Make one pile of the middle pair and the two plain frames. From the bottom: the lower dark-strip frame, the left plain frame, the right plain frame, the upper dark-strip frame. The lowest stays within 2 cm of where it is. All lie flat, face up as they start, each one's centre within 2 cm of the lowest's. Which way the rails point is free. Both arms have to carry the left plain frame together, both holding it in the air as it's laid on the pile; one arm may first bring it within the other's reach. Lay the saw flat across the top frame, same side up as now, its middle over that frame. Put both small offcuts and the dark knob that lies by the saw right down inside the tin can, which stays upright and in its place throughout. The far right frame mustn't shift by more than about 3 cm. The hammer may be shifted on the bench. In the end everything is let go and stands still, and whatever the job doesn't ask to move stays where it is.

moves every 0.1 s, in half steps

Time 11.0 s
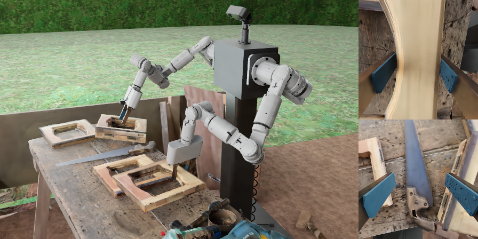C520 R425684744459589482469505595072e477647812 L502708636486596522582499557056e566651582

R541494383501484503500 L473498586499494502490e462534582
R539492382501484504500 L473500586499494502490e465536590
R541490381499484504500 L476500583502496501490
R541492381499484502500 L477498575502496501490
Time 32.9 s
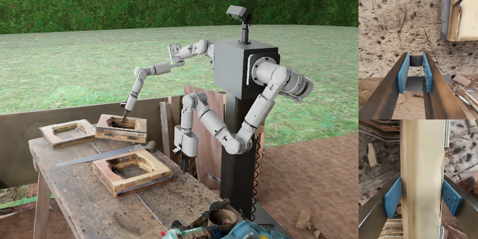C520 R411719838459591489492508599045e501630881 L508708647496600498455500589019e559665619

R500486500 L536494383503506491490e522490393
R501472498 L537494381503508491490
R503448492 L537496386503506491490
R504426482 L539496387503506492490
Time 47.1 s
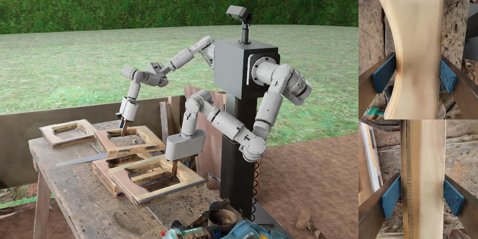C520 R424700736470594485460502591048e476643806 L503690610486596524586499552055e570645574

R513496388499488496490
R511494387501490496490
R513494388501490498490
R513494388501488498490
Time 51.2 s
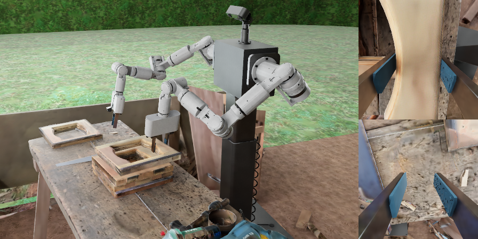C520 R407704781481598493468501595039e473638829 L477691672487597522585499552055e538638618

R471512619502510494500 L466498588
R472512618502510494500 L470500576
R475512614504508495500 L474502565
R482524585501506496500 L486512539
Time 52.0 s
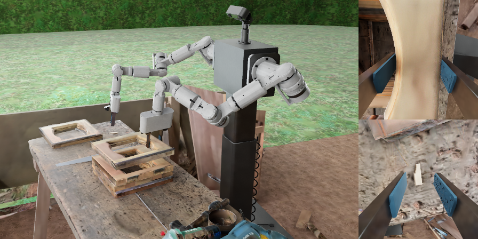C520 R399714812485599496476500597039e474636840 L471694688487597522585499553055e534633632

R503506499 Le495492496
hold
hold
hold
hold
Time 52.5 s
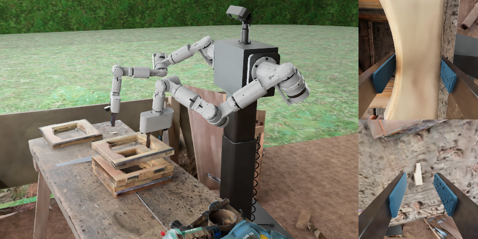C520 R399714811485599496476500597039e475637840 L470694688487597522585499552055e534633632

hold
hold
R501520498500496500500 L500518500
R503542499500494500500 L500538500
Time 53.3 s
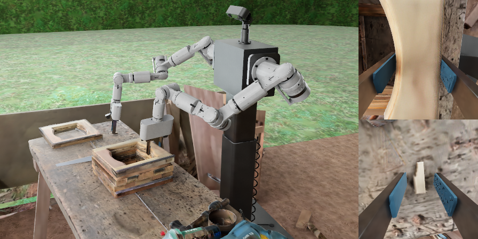C520 R400726811485599495473501596039e476640837 L470703688487597522585499553055e536636632

R500514500 L500518500
R500512500 L500516500
R500508500500498500461 L500508500498502499526
R501504498500498500461 L500502500498502499526
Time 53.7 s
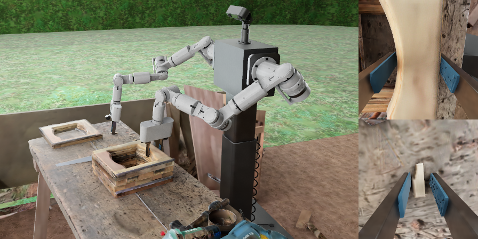C520 R399728811485599495473500596022e476641836 L470706688487597522586500552066e536637632

R500500500500500500473 L502500501500500500520
R500500500500500500484 L502500501500500500507
R500500500500500500484
R500500500500500500484
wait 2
R500478500 L500478500
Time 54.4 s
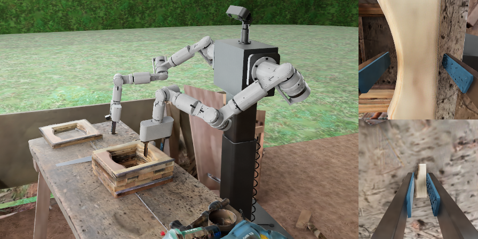C520 R400727811485599495473500596017e476640836 L470704688487597522586500551080e536636632

R500454500 L500458500
R514426486 L506436496
R530406470500498500490 L512420491
R557442444499492497490 L529446479499476497500
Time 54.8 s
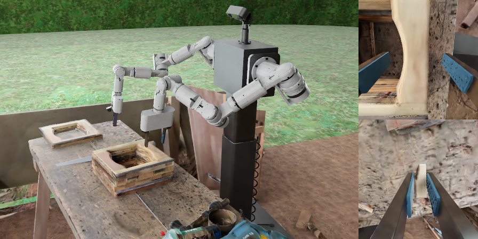C520 R405712806485599495472501596017e476638841 L472691687486597521584500555080e534634630

R576480419499488496490 L548474467498452495500
R585496412499488496490 L560492458495450496500
R586500410499490497490 L565502456495450496500
R586502410499488497490 L566506452496450494500
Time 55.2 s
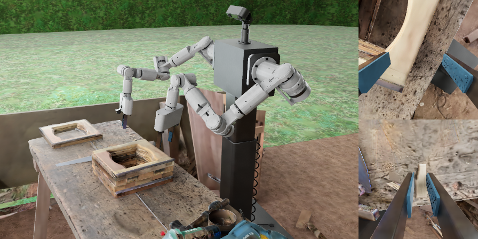C520 R423710787488599493464502593017e478643839 L485689678483598512555499583080e539642625

R585502412499488497490 L562508448496450494500
R586500410499490497490 L560514441496452492460
R586500410499490496490 L558518434499452491460
R587500408499488496490 L554528417500450489472
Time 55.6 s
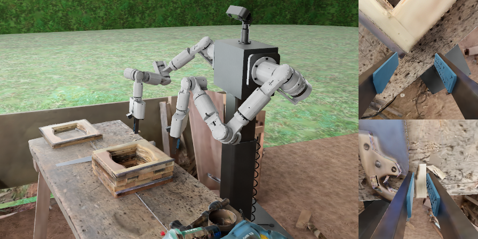C520 R442710767492599492457504590017e480649830 L498692664486599504519499598050e546652621

R587500408499488497490e514532433 L549536405500450487485
R583500407499490497490e517530425 L549540401501450485495
R582502404499490496490 L548542398501450485500
R579500401499490497490 L544540401500450487500
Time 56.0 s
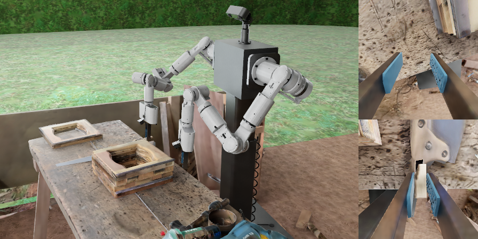C520 R460711747495599491451506587016e483654814 L508700642495600501480498598041e556660612

R575498400496492499490 L543538405502452488500e547518436
R570498396494496500490 L538532420502460488500e540508438
R569500393494498500490 L531526433500468489500
R566498390494498500490 L521518454500476494500
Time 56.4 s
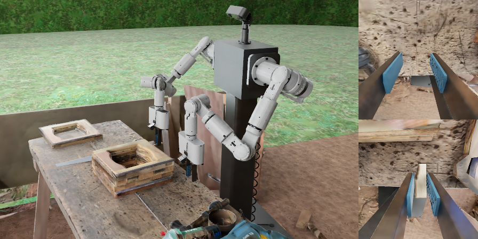C520 R475710724496599487449509585016e489656796 L515706626502600502453499588041e564663602

R561498390494500500490 L514512469501484496500
R562498388494500500490 L506506483501494498500e509494476
R563498387494498500490 L501502496e502490477
R560498388493500502490
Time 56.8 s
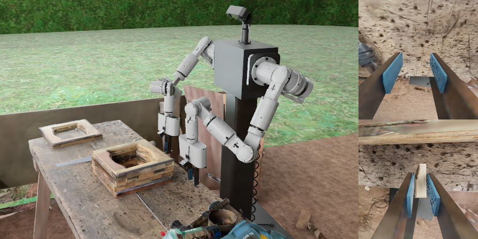C520 R488711701496598483449513585016e497655778 L517708623504600502449500586041e566663598

R560498388491500501490
R551516406494500500490
R540536425496500501490
R523552461 Le501490481
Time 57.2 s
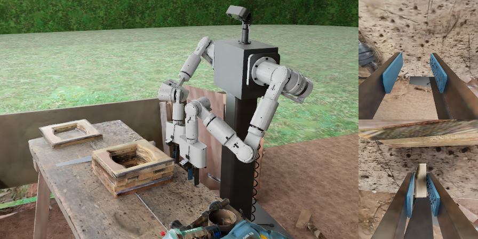C520 R497716682495597478449516584016e506652766 L517708623504600502449500586041e566662598

R508562490 Le499488478
R503548499
R500528500e492498504
R498520499e488496504
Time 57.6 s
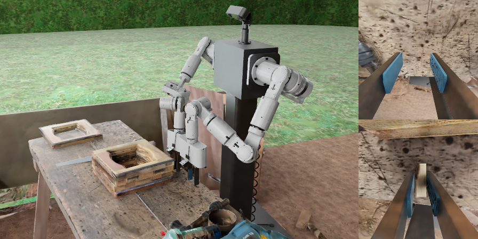C520 R498725682495598479449516584016e507653766 L517708623504600502449500586041e566661596

R498514499
R500506500500500500518
R502500501500500500518 Le500488483
R500500500500500500512 Le499488480
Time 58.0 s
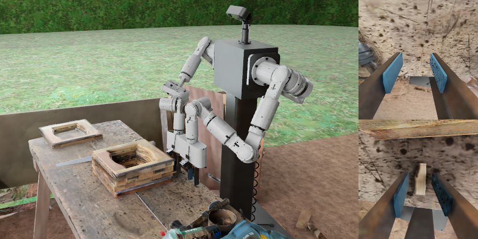C520 R498726682495598479449516584033e507653766 L517708623504600502449500586041e566660594

R500500500
R500476500
R500454500e477480498
R491422512e462474505
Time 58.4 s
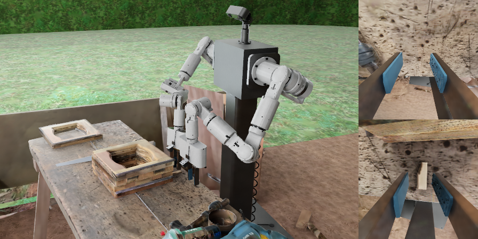C520 R498719682495598479449516584034e504651767 L517708623504600502449500586041e566660594

R483400528
R464432564504500501500
R445468597509500503500 Le498490487
R438486612509500503500 Le499490485
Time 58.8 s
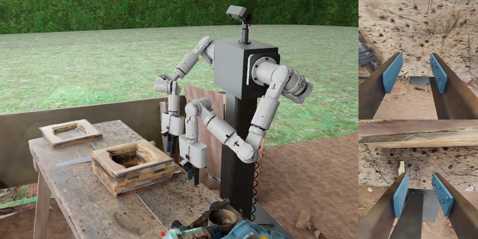C520 R490707698494598482448512585034e494649776 L517708623504600502449500586041e565659592

R441492610508500503500
R440496612509502503500
R439496610508500503500
R436498611508500503500 L494500523499500504500
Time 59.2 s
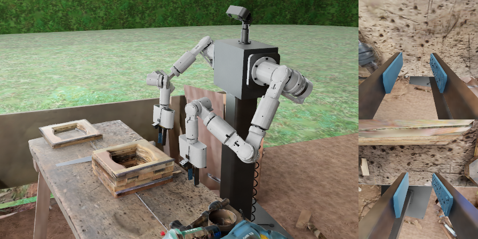C520 R477705722492599488448506585034e485650794 L517708624504600502449500586041e565659593

R436498611509502505500 L486500544496500505500
R435498608507494505500 L475500576495500507500
R432500605506486502500 L465498602494500511500
R429502602502468501500 L462498612493500512500
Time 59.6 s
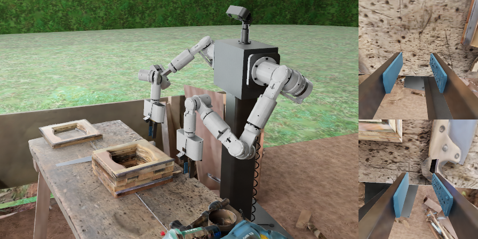C520 R463705745490599492439501579034e478647814 L511708641497600498448501585041e558660606

R428504599499450502500 L463498614493502512500
R424506598499448502500 L462498616493502512500e471504609
R423506595499448502500 L460498615493500512500e477502615
R423506593499448502500 L465500615494500511500
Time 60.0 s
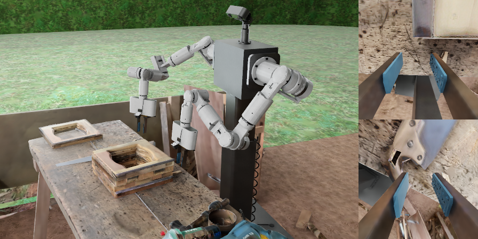C520 R446707765494599487411500546034e476641836 L502708666488599492448501585041e552660628

R425506590497450501500 L465498608494502511500
R441520570498464499500 L472514581497502509500
R459534549500474500500 L481532557498500506500e512506555
R481534523500486500500 L492534527e518514538
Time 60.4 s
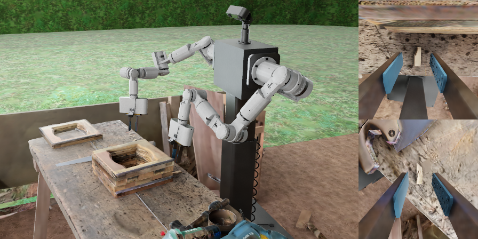C520 R435710777497599485402500521034e477637844 L497711680483598489448501586041e550658641

R495530507 L500528511
R500516500 L500516500
L500504500
hold
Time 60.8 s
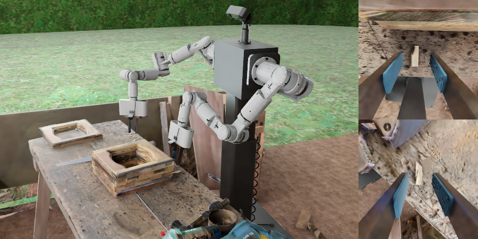C520 R435714778497599484402501521034e478638844 L497714682483598489448500585041e552660643

hold
R501522503500494500500 L504522501501506496500
R501542503500488500500 L508542501505512493500
R504550501500492500500 L506548500505508493500
R502550501500496500500 L504550499e524522509
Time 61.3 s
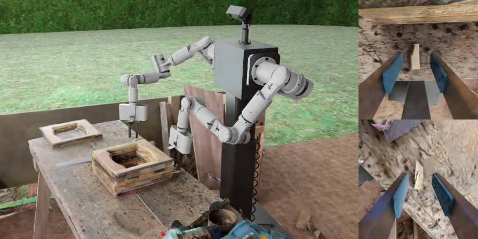C520 R435723779498599484401500515034e479641844 L498723682486599492453500588041e554661641

R502536501 L502534501e525520518
R500520500 L504520501
R500514500 L500514500
R500512500 L500512500
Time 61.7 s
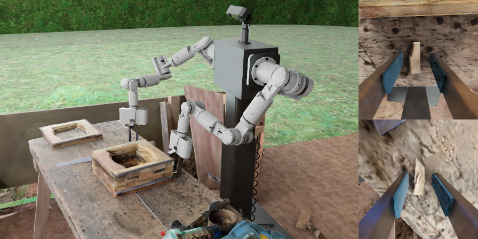C520 R435727779498599484401501514034e480643843 L498727682486599493453500588041e557664643

R500508500500500500467 L500508500500500500460
R500502500500500500467 L500504500500500500460e512508515
R500500500500500500478 L500500500500500500471e512506515
R500500500500500500487 L500500500500500500484
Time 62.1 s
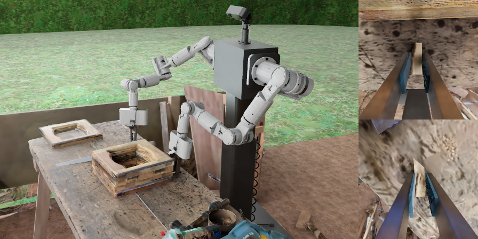C520 R435728779498599484401501514014e480643843 L498727682486599492453500588016e558665644

R500500500500500500487 L500500500500500500484
R500500500500500500487 L500504500500500500484
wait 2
L500502500
R502500501 L499504502
hold
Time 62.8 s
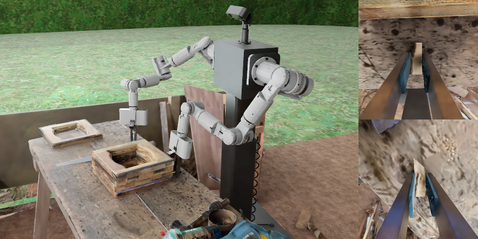C520 R435728779498599484401501514014e480643843 L498728682486599492453500588016e558665645

hold
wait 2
R500478500 L500480500
R500458500 L500458500
R511430487500502500490 L505430485
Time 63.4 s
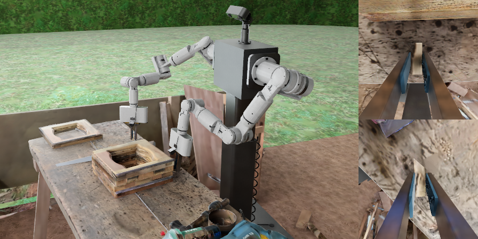C520 R436722779498599485401501515014e479642843 L499722681486599492453500588016e557664644

R520406473498506499490 L511406470501502498490
R544436444497518497490 L523434432503504492490
R568474418497530497490 L534468400506504489490
R578492409497528497490 L539488387506504489490
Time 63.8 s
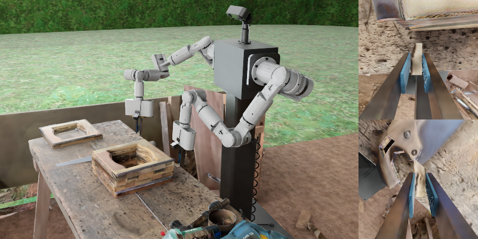C520 R447710765498598482405503532014e477641839 L504710665492600496456500590016e557664634

R577498407498528495490 L539494387504504489490
R575500404498528495490 L540494385504502489490e516502397
R574500401495526496490 L542494385504502489490e519496390
R570500400495526496490e520540411 L542494385504504489490
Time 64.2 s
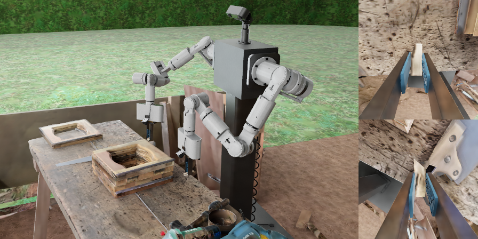C520 R463710744497598481415508553014e479648823 L513708641501600500459500591016e561665613

R569500399498524495490e523538402 L541496387504504489490
R565500396498522495490 L546496387504504489490
R564498395497520497490 L547496387506504489490e541480400
R562498395497520497490 L547496387502502494490e553476396
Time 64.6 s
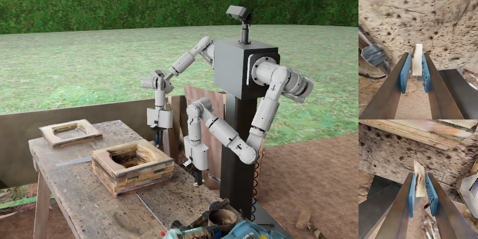C520 R476710722497598479426512567014e485653801 L523707616508600503462500592016e570663595

R559498392497520497490 L549496388501502498490
R559498392499520497490 L552498391
R559498392499520497490 L554500392500502500490
R559498392497520497490 L556500393e563502468
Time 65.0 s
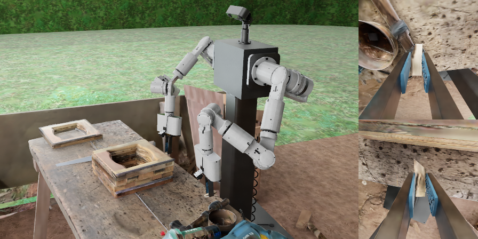C520 R489710699496598479439514578014e494653780 L534706592509600504464499593016e584660580

R560498394497520497490 L557500395497502501490e558512487
R549520413497516497490 L555506401e569492463
R537542435497512497490 L551512406499500502490e577472441
R518554468500506500490 L533540438
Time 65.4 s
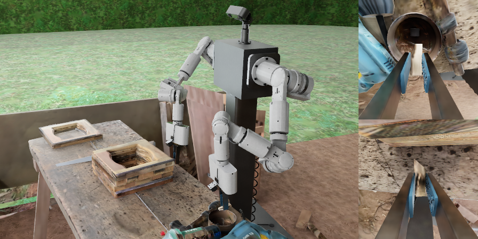C520 R498716682495597478449516584014e504651767 L545709572508600503466500594016e597660575

R507558492 L514568473
R502544501 L505562491
R500526500 L503548499
R500518500 L499534502
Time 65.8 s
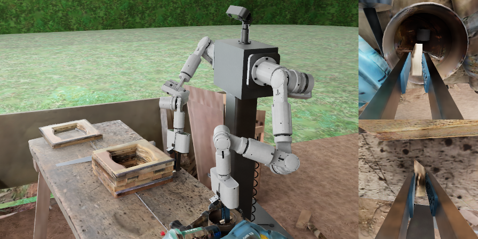C520 R498725682495598478449516584014e507653766 L546721570508600503466500594016e602662575

R500514500 L502524501
R500508500500500500518e489494502 L500510500499502502514
R500500500500500500518e486492503 L500502500500500500514
R498496499500500500512 L500500500500500500509e495508509
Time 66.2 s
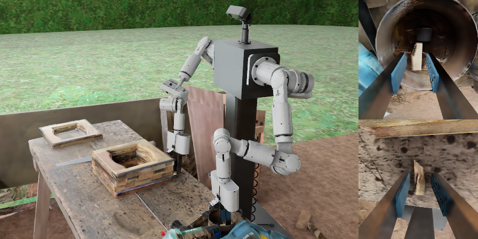C520 R498726682495598479448516584031e506652767 L546723570508600503466500594029e603663576

Le496508511
R500476500 L499476502
R500452500 L500450500
R491422514 L489426517
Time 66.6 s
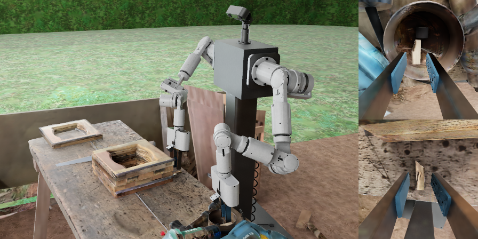C520 R498719683495598479449516584031e503651767 L546716571508600503466500594029e600663577

R483398530 L478410537501498498500
R463432567504500501500 L459448572
R445470599508500503500e437498567 L443488603500498500500
R437488613509500503500e439502580 L439498614
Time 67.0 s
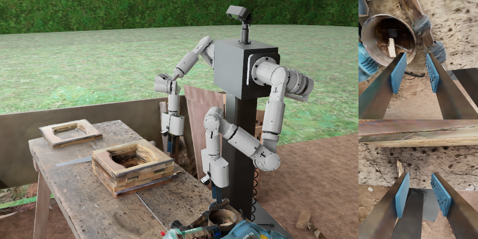C520 R490707698494598482448512585031e493649777 L537707588510599504464500593029e585664585

R437494615509500505500 L439498614501498503500e427524588
R437496613509502503500 L441500615501496503500e434516582
R437496613509502503500 L442500617
R438494612508500503500 L445498616499498504507
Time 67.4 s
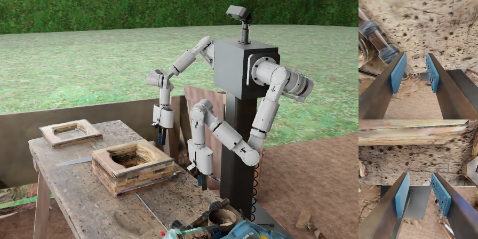C520 R476705723491599488448505585031e483649795 L524707613508600504462500592031e571667602

R434496612508500503500 L447498617497494508507
R415492588506494506540 L449500618494494511500e463498561
R395486566504486508540 L451500618493494514500e465494555
R386482527497482508532 L452500619493496514500
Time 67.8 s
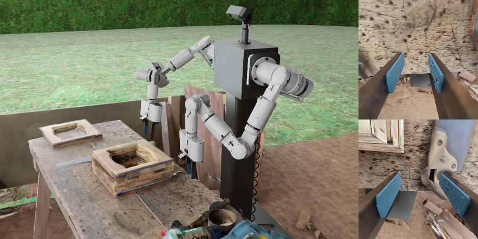C520 R457703739488599491441500581062e476644810 L514707638500600499457501590036e562667616

R382482497494478506518 L454500620493494514500
R405500491496480505505 L454498620495494515500
R431518492496486505500 L454498621495494513500e466478569
R465526496497494503500e506512496 L454498620493494512500e466470569
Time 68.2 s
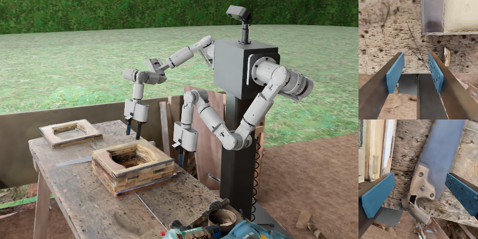C520 R438704738485598485431501572074e474640811 L504708664490599493452501587036e556664633

R494528500 L454496613493494514500
R502516501 L465512590496494511500
L475526568497496508500
L488528534
